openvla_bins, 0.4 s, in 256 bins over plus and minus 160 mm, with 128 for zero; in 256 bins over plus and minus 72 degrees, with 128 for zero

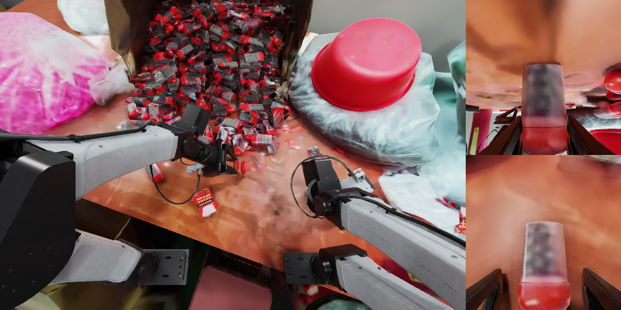R 319 121 541, 64 7 77, 42 80 -42, 69. L 2 35 541, 71 33 62, 3 -89 45, 38. Camera 555, 0 -45 -89

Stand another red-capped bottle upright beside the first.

128 128 128 128 128 128 178 130 132 126 127 133 125 69
